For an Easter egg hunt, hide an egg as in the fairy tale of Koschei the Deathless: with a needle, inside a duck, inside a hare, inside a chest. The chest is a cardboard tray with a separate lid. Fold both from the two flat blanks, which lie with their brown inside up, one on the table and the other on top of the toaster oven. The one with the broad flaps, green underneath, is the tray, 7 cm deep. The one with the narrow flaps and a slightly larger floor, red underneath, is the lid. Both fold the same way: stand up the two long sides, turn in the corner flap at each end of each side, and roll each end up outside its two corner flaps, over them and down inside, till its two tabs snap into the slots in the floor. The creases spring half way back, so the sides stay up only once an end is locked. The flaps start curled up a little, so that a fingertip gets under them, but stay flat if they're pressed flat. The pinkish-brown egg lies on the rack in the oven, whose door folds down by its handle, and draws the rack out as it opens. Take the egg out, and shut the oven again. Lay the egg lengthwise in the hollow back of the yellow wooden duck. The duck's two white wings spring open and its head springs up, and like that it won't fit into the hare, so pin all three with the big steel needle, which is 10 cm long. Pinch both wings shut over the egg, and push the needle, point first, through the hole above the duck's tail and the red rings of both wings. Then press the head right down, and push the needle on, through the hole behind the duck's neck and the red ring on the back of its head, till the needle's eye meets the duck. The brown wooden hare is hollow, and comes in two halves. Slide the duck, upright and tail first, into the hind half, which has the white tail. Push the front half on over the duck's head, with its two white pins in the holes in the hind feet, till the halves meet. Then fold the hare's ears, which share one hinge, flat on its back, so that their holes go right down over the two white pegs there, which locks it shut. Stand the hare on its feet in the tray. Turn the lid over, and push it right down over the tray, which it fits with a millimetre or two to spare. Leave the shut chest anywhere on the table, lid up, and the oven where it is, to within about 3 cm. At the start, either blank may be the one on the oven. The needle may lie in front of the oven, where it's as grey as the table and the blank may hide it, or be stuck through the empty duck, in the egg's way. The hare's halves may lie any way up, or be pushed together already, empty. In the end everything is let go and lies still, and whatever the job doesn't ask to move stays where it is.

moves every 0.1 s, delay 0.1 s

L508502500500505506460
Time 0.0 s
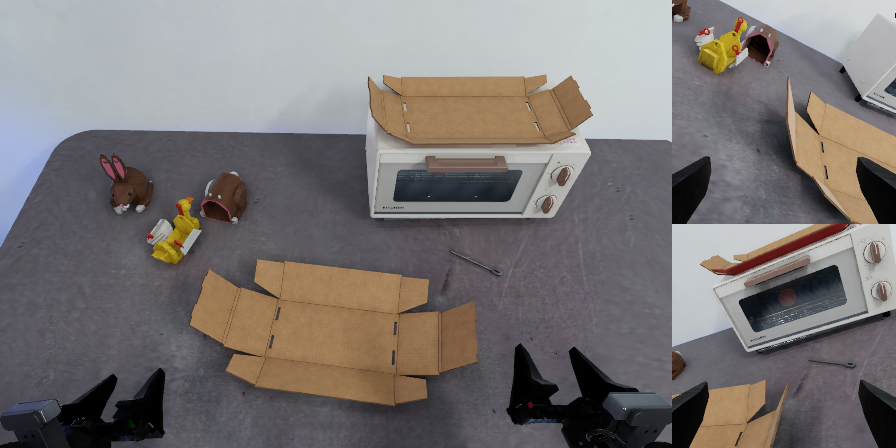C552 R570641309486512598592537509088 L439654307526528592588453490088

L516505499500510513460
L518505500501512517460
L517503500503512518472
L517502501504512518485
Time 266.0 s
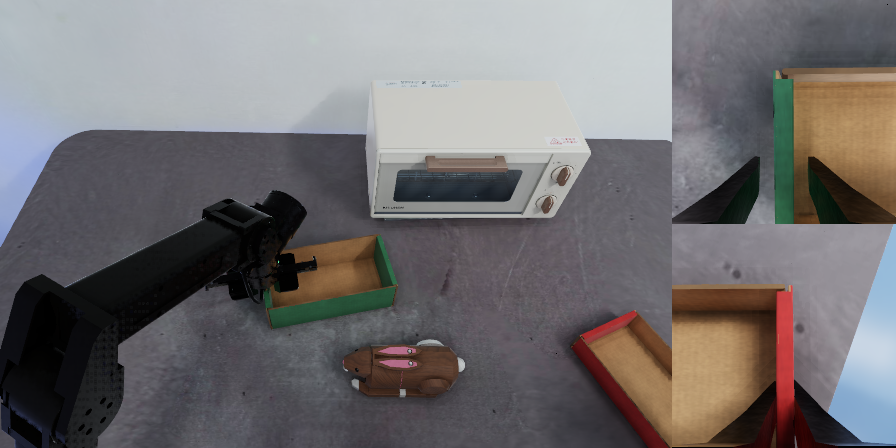C552 R639682280546587519538501407008 L475676352495596526598500519030

L499497501
L500488498
L500478494
L501473492
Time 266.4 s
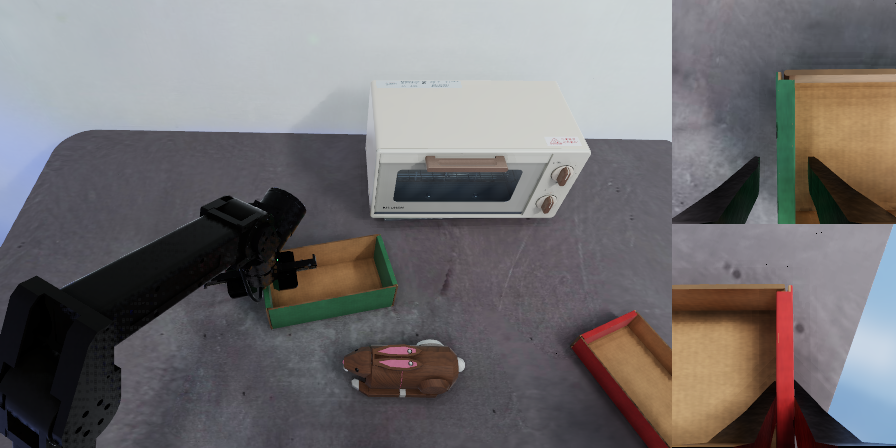C552 R639682280546587519538501407008 L474674352494596526598501519030

L502474491
L509486489498507500540
L517495487497515500540
L522501485496520500537
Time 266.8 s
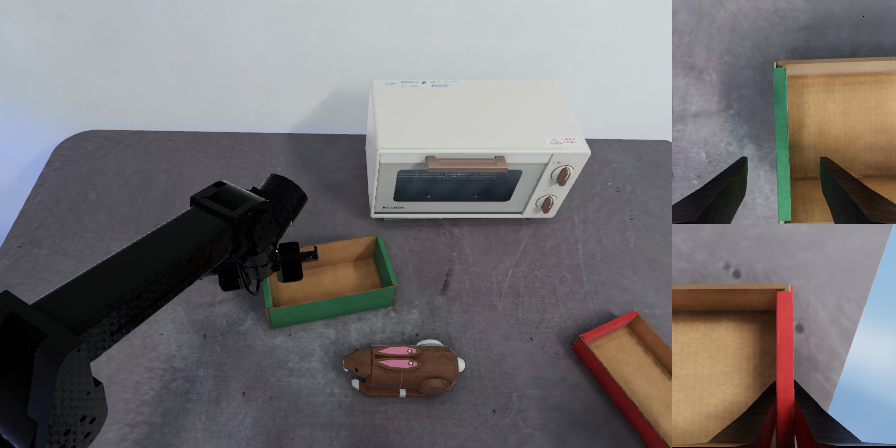C552 R639682280546587519538501407008 L476665349496596527599501514054

L524500485497522499518
L523499486498522499507
L524499486498523499500
L524501486498523499500
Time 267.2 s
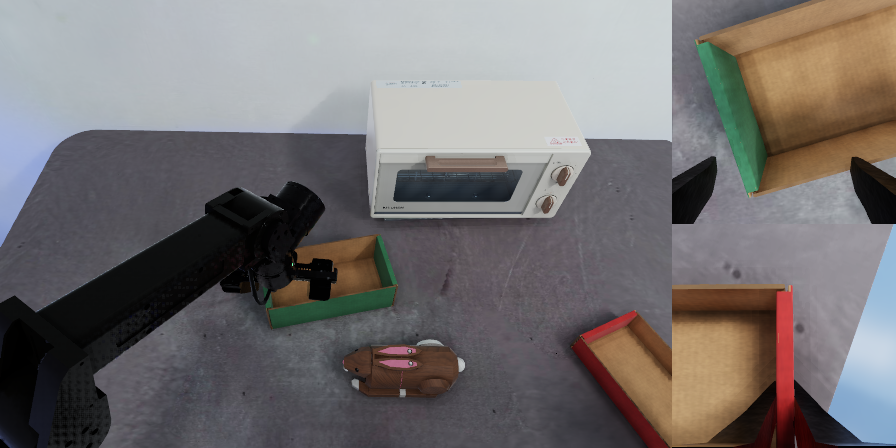C552 R639682280546587519538501407008 L484665344502597524599501487081

L524501486498523499500
L524500487499522498500
L524499487499522498500
L524500487499522498500
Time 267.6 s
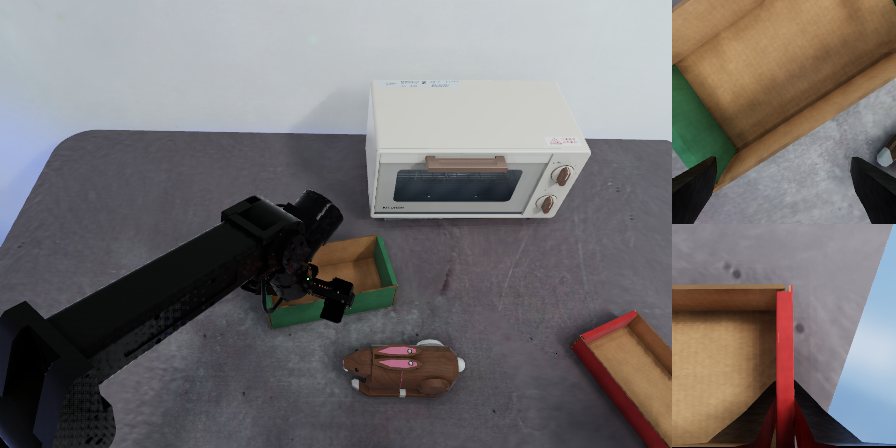C552 R639682280546587519538501407008 L492665339509597521592500460081

L525500487499523498500
L524501486499523498500
L524501485500523498500
L524500486500523498500
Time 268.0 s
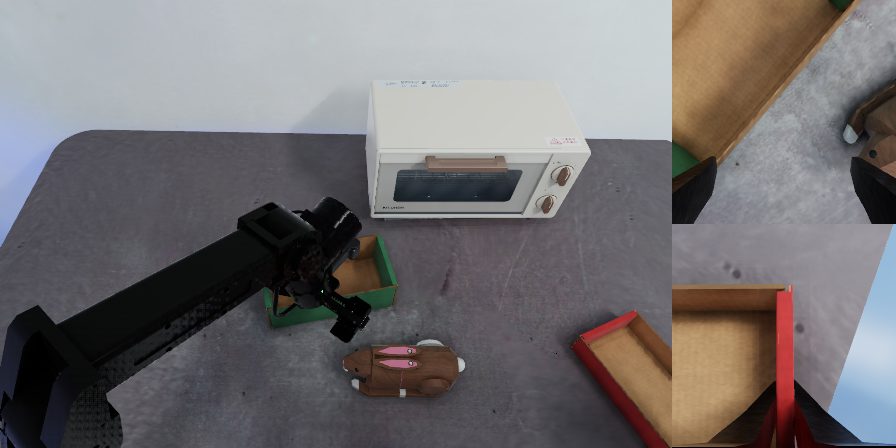C552 R639682280546587519538501407008 L500664334515597518577499436081

L525500486500523497500
L525500486500522497500
L525500485500522497500
L525500485500523497500
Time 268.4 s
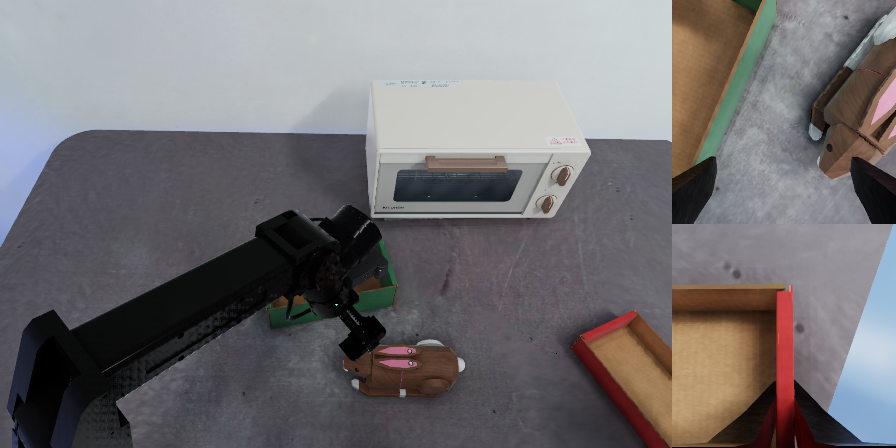C552 R639682280546587519538501407008 L508664330521597514557500418081

L524501485500523497500
L524501484500523497500
L524501484500523496500
L523501484500522496500
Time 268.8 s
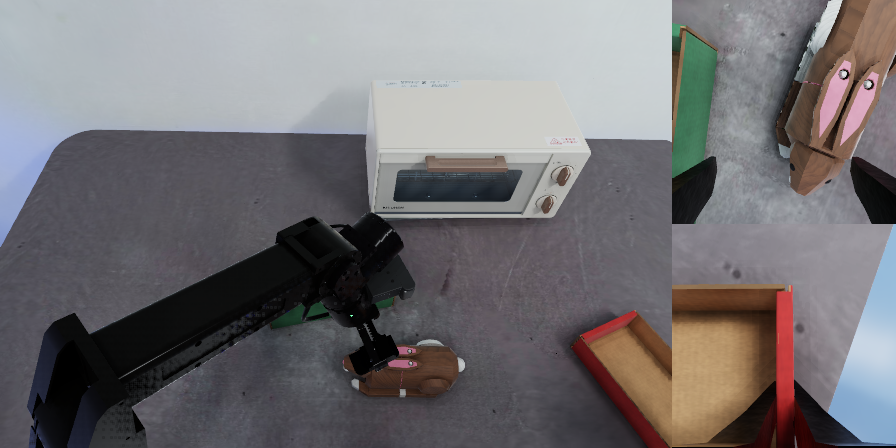C552 R639682280546587519538501407008 L516663325527596509532500405081

L521501486500519496500
L517501489500515497500
L514504491499511497500
L512506492499509498500
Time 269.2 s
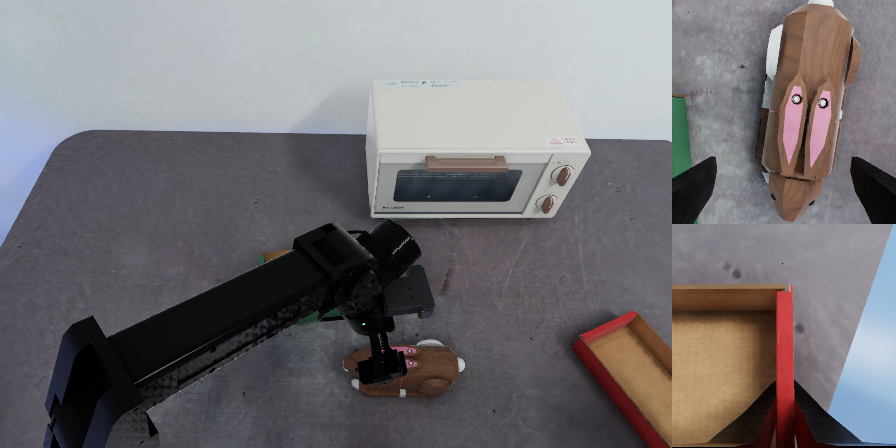C552 R639682280546587519538501407008 L522664321531595505511502401081

L511506493499507498500
L511505493499507497500
L511505494498506497500
L511506494498506498500
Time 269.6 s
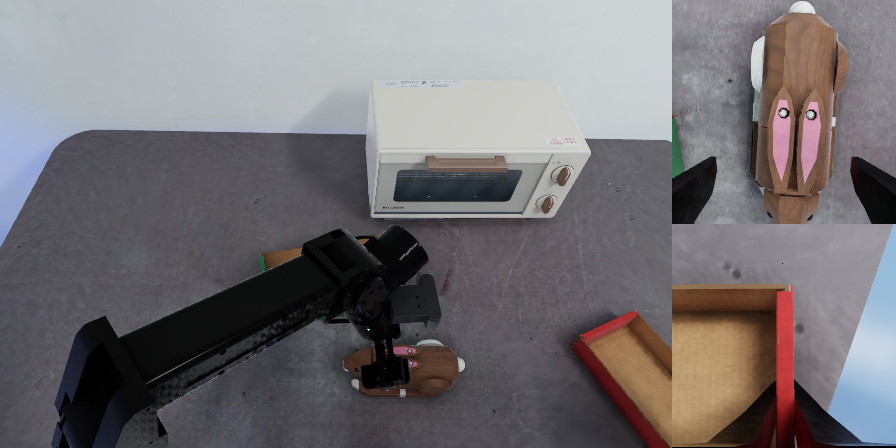C552 R639682280546587519538501407008 L525665320532595504503503400081

L510506493498506498500
L507503494498504498500
L505501495498502498500
L504501496
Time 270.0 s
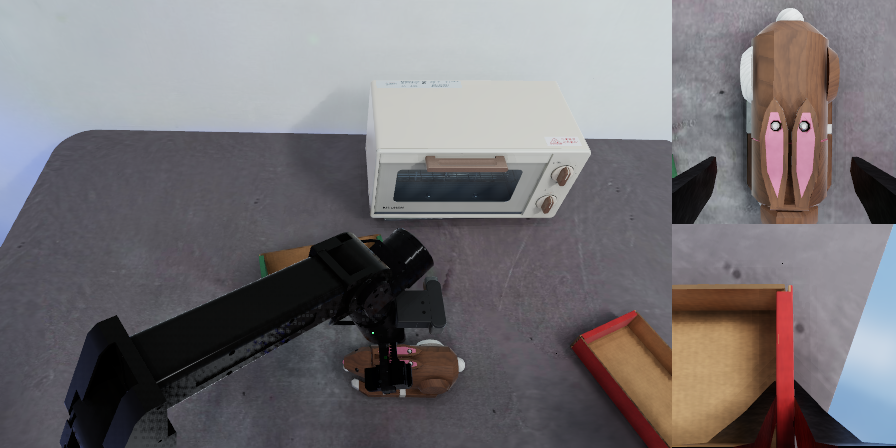C552 R639682280546587519538501407008 L527667319532595502498503400081

L504502496
L504501496
L504501496
L503502497
L502501498
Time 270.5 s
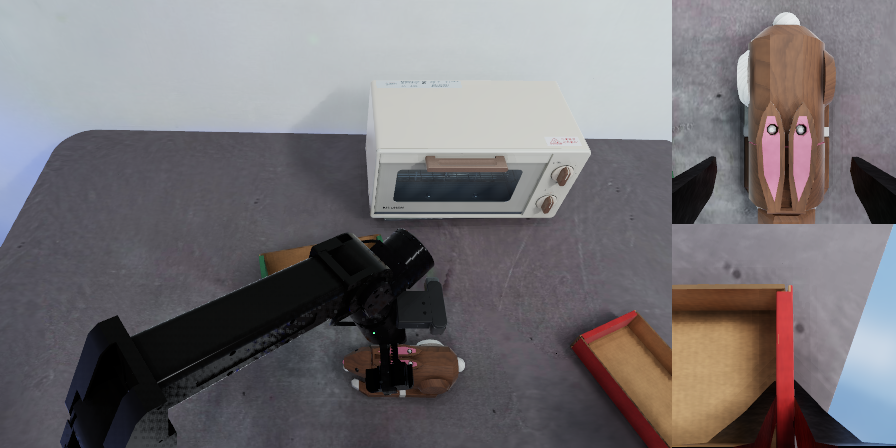C552 R639682280546587519538501407008 L527667319533594501498502400081

hold
hold
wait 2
L503509500
L506517500
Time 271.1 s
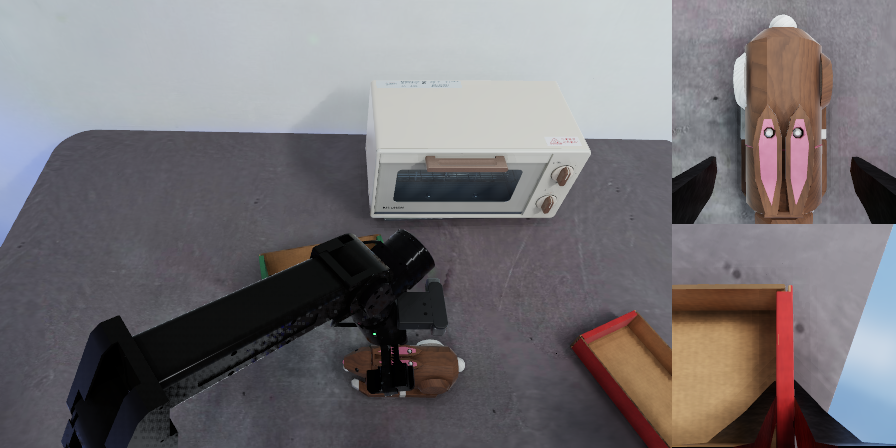C552 R639682280546587519538501407008 L528667318534594500497501400081

L505514500
L504512500
L505512501
L505515500
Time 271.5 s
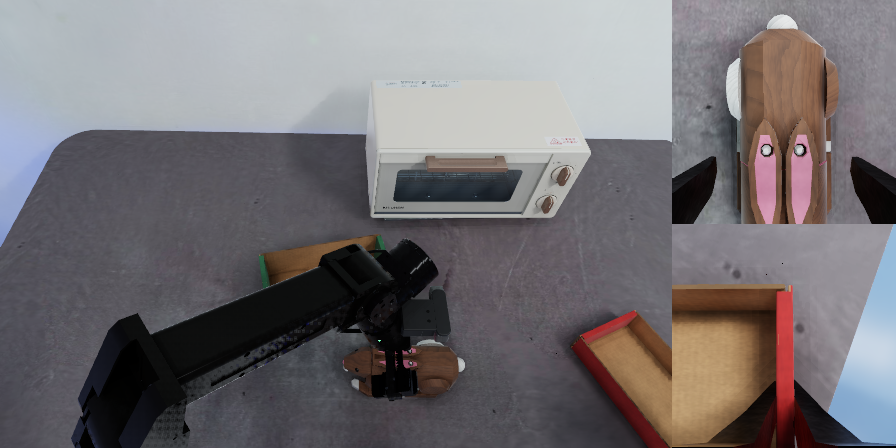C552 R639682280546587519538501407008 L530672318534594500497501400081

L502509500
L501507501
L502507501
L502509501
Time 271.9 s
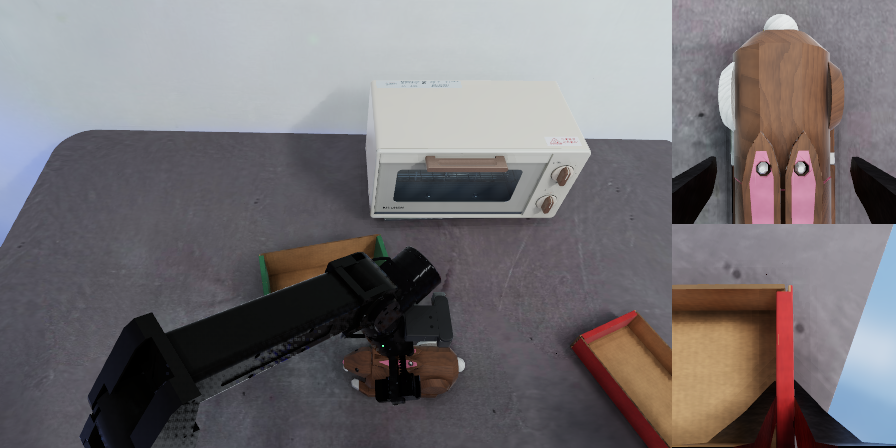C552 R639682280546587519538501407008 L531676318534594500497501400081

L502509500
L501508501
L501508501
L500505501500498500460
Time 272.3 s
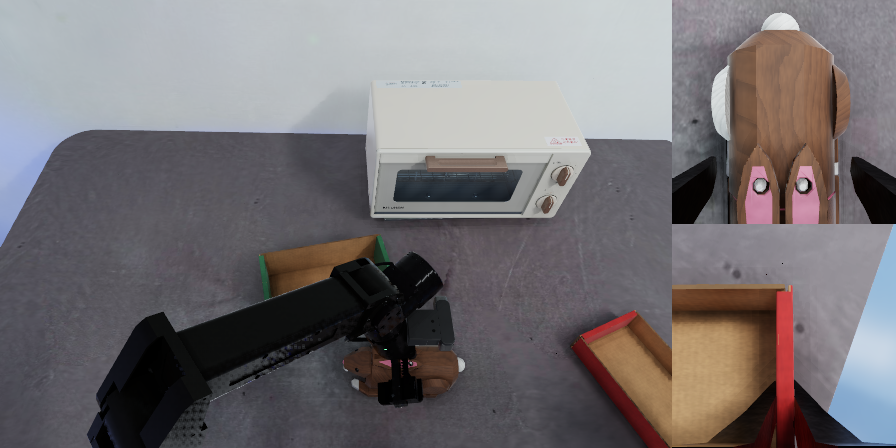C552 R639682280546587519538501407008 L532678318534594500497501400081

L500503500500498500460
L499501501500499501460
L499500500500499501460
L499500500500499501460
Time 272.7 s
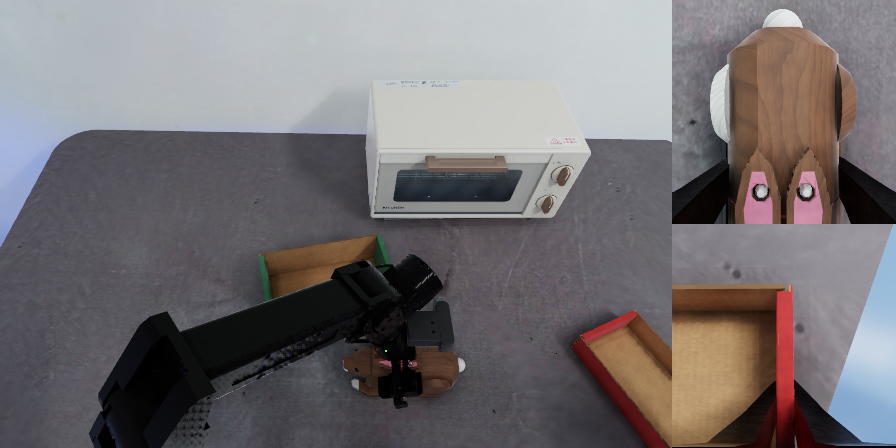C552 R639682280546587519538501407008 L533679318534594500497501400061

L499501500501499500460
hold
hold
hold
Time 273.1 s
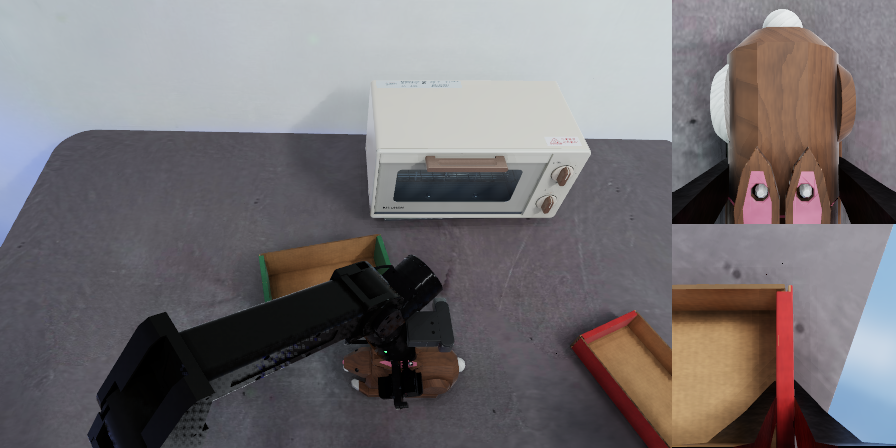C552 R639682280546587519538501407008 L532679318535594500498501400061

hold
L499477500
L499454500
L497438505500498499490
L495434510500497497490
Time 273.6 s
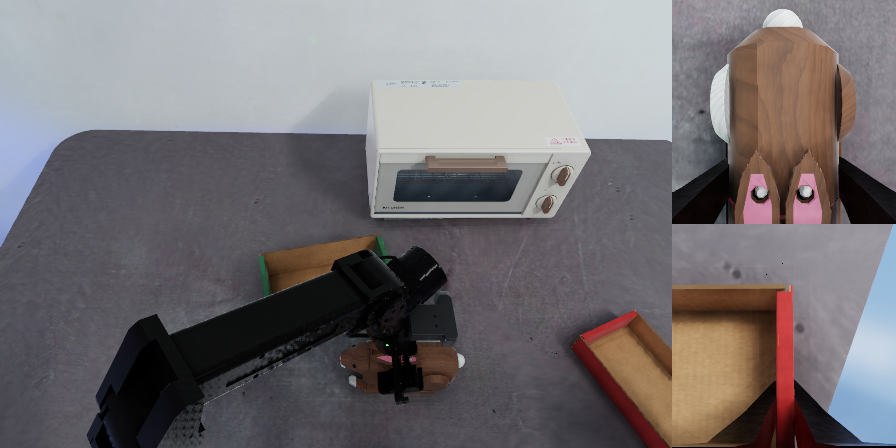C552 R639682280546587519538501407008 L532671318532595501499501400061

L484457519499495498490
L476480525498495499490
L474491529499496500490
L478493530500497498490
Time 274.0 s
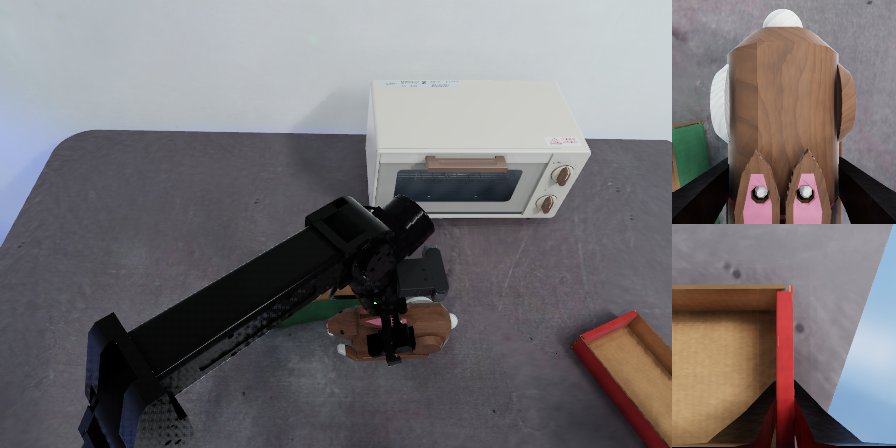C552 R639682280546587519538501407008 L525658327531595503506501400061

L481494529500498497490
L481496529500497497490
L489496518500499497490
L489495519500499496490
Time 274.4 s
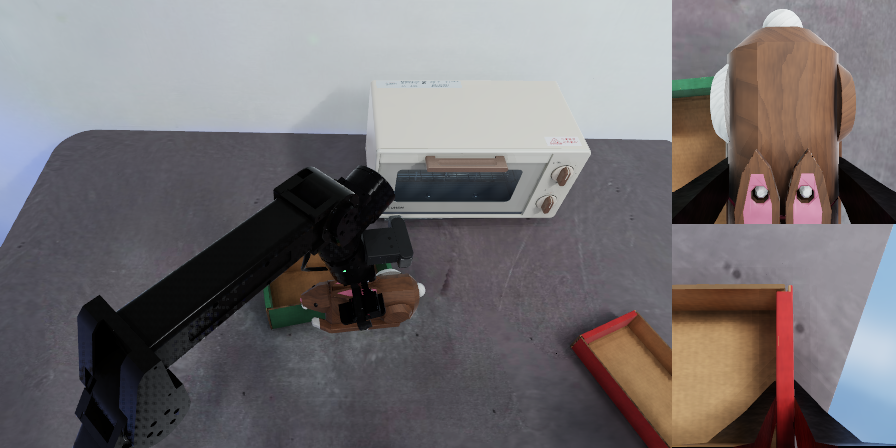C552 R639682280546587519538501407008 L516658338530595505512501401061

L486495523500499496490
L483496527500498496490
L486496521501498497490
L491495515501499497490
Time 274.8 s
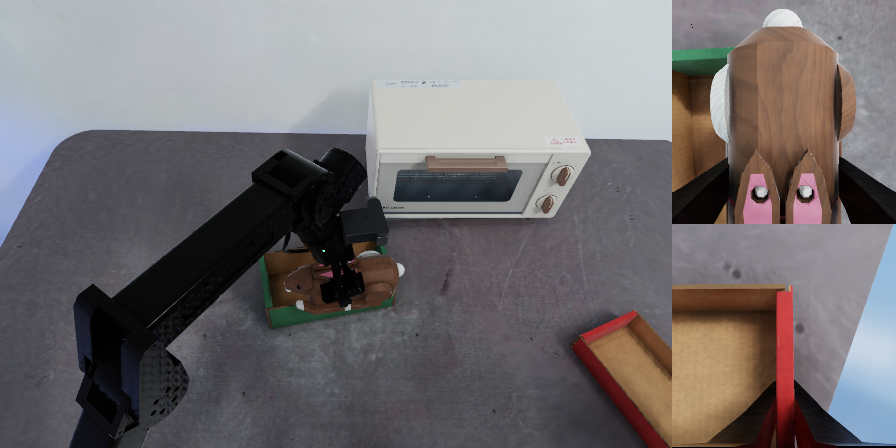C552 R639682280546587519538501407008 L509659347531595506516501401061

L494494514501500497490
L494495513500500497490
L492495513500499497490
L494495510500500497490
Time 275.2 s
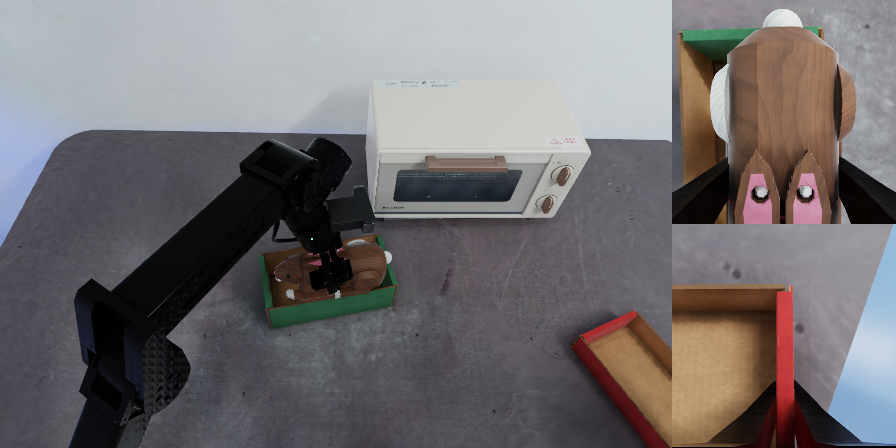C552 R639682280546587519538501407008 L505660352531595507518501402061

L499494507500500496490
L500494505500501496490
L499494506501501497490
L498494506501500497490
